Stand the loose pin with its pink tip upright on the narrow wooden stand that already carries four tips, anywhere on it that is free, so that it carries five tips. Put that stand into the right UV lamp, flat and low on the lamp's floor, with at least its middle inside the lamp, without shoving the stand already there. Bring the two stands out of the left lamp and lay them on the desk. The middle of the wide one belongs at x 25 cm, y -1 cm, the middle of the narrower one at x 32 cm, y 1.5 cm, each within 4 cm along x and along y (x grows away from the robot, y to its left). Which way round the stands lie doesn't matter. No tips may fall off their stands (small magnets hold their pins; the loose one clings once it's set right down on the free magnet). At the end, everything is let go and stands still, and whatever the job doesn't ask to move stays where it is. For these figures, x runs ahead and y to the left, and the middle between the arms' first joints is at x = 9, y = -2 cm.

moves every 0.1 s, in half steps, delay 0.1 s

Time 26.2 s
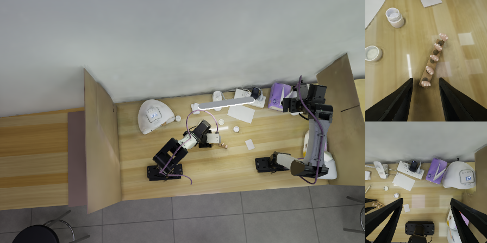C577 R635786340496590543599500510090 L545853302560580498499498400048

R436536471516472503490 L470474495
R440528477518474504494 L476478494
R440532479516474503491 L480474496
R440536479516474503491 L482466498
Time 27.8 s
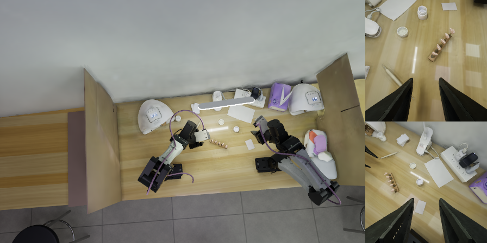C577 R598818312462581545577501564045 L529844305560578515527497404048

R440536479515482513500 L465496531506458499500
R438534477515480515500 L465492531508456499500
R438532475517480517500 L463492533508456497500
R438530473516480519500 L459494533508456497500
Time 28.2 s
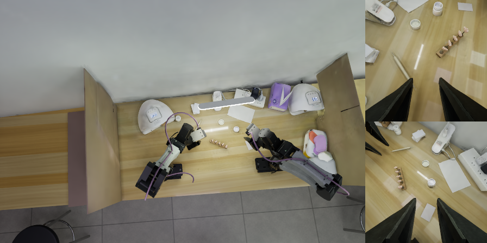C577 R590826305453578541566501575039 L524845306557578525544497410048

R438532471514480519500 L457494534508454497500
R438532469514480519500 L459494535508454497500
R440528471512482521500 L461492533508456497500
R442532471510480521500 L455494534508450497500
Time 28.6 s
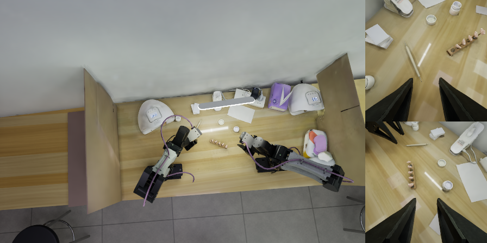C577 R582835297443574535553501585039 L517846308552578536560497420048

R444534471510480521500 L447494536510446497500
R455518482508486519500 L457492532510456499500
R467516485507490513500 L455490534510454499500
R475516490505492508500 L451490536510448497500
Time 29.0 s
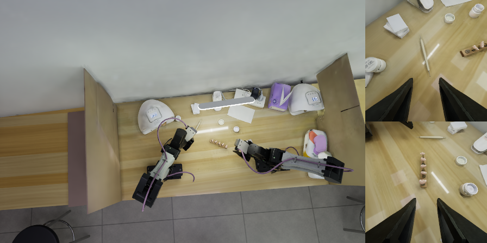C577 R577844291437573529542501591039 L511847310544577547575498434048

R481514490503494506500 L439494535512442497500
R490508497504498504500 L435494535512438497500
R488492503505500508500 L433492536514436497500
R488486505505502510500 L433488538514434497500
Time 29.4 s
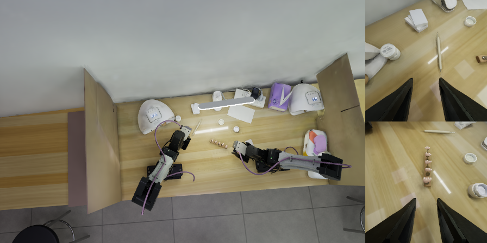C577 R576848289438574526539500592039 L504848312532576556588498452048

R490490505503502508500 L431488536514434499500
R494492505503502506500 L431488534514434499500
R496496504 L431484536514434499500
L431482538514434497500
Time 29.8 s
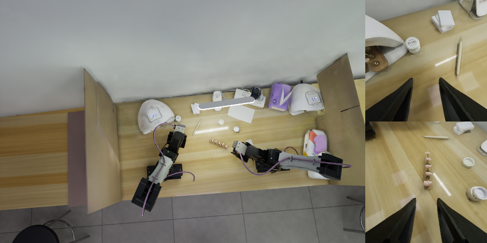C577 R575847290436571528539500592039 L496849315515575564597499478048

L430478540516434497500
L434470543518434498500
L438470543520436498500
L444468545520440498500
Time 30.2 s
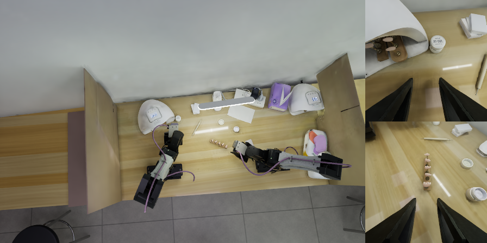C577 R574847290435570528540500592039 L486851317494575565600500508048

L456466540520452500500
L463468537518458500500
L467472535518464500500
L467476531516468501500
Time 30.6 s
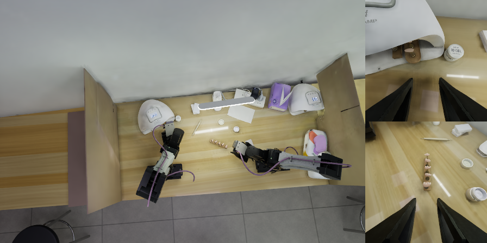C577 R574847290435570528540500592039 L482851319484575565597500524048

L472480526514474503500
L478480522514480503500
L480482520512482503500
L479486516510484505500
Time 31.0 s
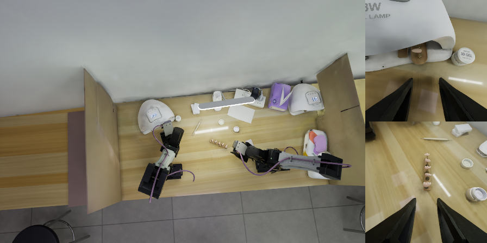C577 R574847290435570528540500592039 L479852319478575563595500532048

L481486514510484505500
L483482517510486505500
L487480517512488505500
L486478519512490505500
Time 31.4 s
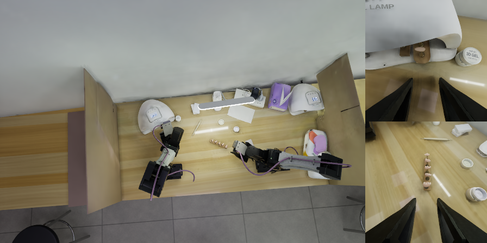C577 R574847290435570528540500592039 L478853319477575562594501535048

L488478519512490505500
L488478519512490503500
L491480517510492503500
L493484511508494503500
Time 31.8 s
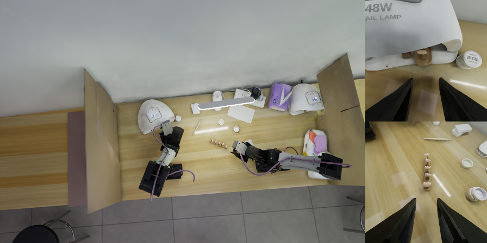C577 R574847290435570528540500592039 L478852320474573563593501537048

L496492506
L498496502
hold
hold
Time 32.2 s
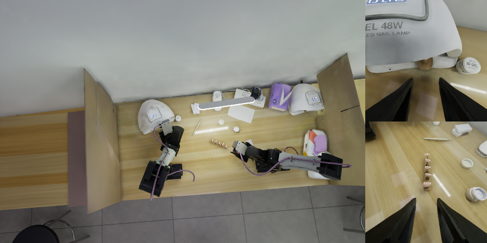C577 R574847290435570528540500592039 L477851321472571564592501539048

hold
R475492510503500512500 L498498518502504498500
R452488518506500521500 L495498532504506498500
R448482520508500525500 L497500532502506498500
R452490520506498521500 L502504528500508498500
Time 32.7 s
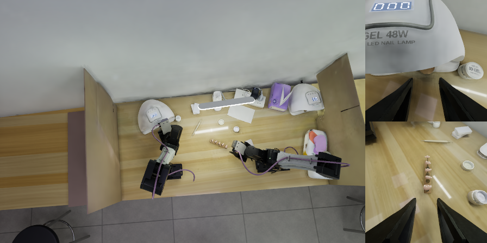C577 R572849291434570529540500592039 L474850324470570564591501541048

R456492520508500521500 L502504526500508498500
R462486519506500519500 L502506518498506498500
R469490513507498515500 L503508516498508498500
R475490514505498514500 L502510518498508498500
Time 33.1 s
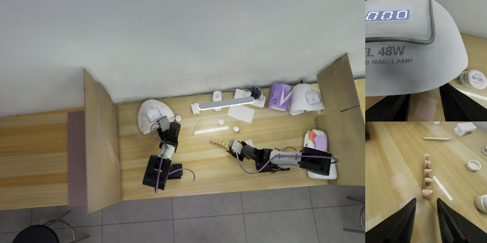C577 R569852292433568530541500591039 L474851327470570565591501541048

R475494514505498512500 L499516514496506498500
R479502512505498510500 L501518512496506498500
R479494508505498510500 L505512508498506498500
R481492506505498510500 L508508505498506498500
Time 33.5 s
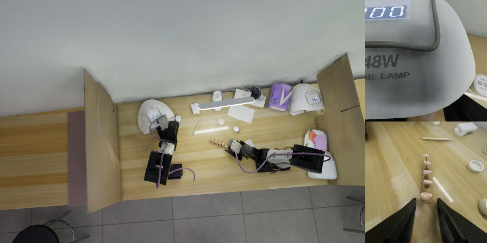C577 R568854293432567530541500591039 L472852328470571564591501541048

R485492507503498508500 L508504505498506498500
R492502503 L508504503498506498500
R496508502500498500500 L508506501498506498500
R496504502 L506508499496506498500
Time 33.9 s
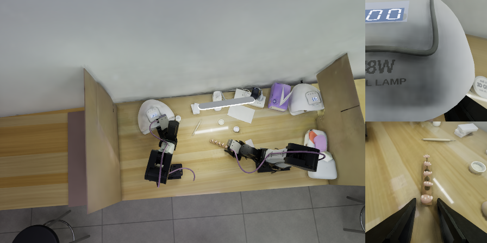C577 R567855293431566530540500591039 L473852329470571564591501541048

R492496503 L504508498496504500500
R492494503 L502506496
R492496503 L502504498
R494496503
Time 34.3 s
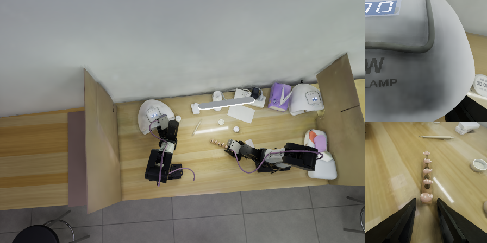C577 R567855293432567530540500592039 L473853329472572564592501540048

R494496503
R494494503
R496496504
R496498502
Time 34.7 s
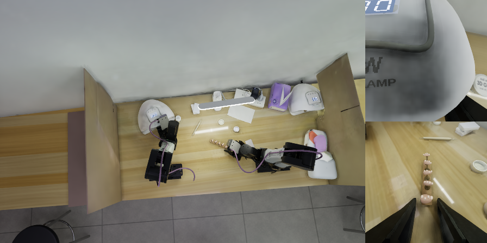C577 R567855294431566530540500592039 L473853329472572564592501539048

hold
hold
hold
hold
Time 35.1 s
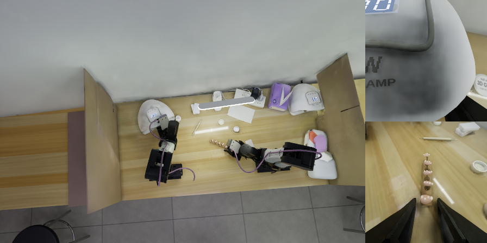C577 R566855294431566530540500592039 L473853329472572564592501539048

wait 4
R498498500500500500492 L498500500500500500492
R498498500500500500492 L498500500500500500492
R500500500500500500484 L500500500500500500484
R502500500500500498484 L502500500500502500484
R502500500500500498484 L500500500500502500484
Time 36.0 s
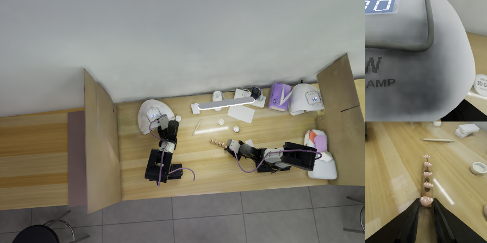C577 R566855294430565530540500592019 L473853329472572564592501539035

R502500500500500498488 L500500500500500500484
R502502500500500500488 L502500498500502500492
R502502500500500500493 L502500500500500500492
R502502500500500500493 L500500500500500500492
